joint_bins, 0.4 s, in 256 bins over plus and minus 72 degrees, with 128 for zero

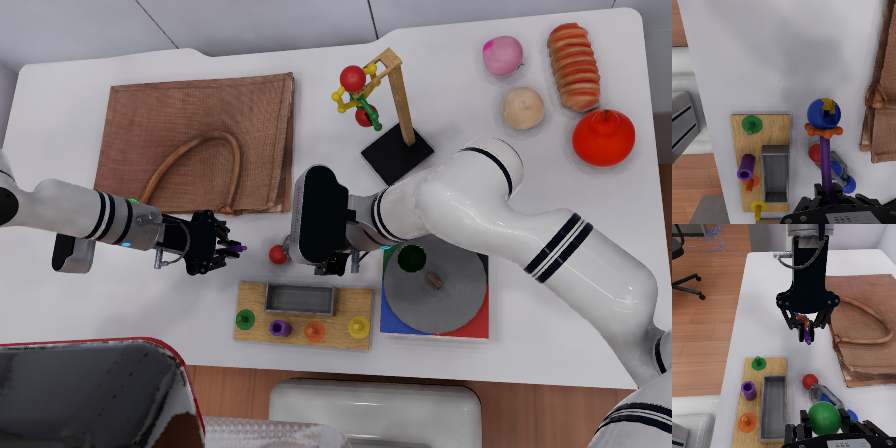R joints 34 92 -120 -95 -102 -64 134, 283 -18 153, 0 62 -78, 100 -1 0, 33. L joints -39 -75 133 96 -84 -60 226, 284 120 130, -1 -41 -91, 100 0 -1, 9. Camera 134 -204 831, 25 23 -94, 5 -97 -22

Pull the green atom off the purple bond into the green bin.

117 118 133 131 138 125 109 0 115 133 128 138 130 116 108 0
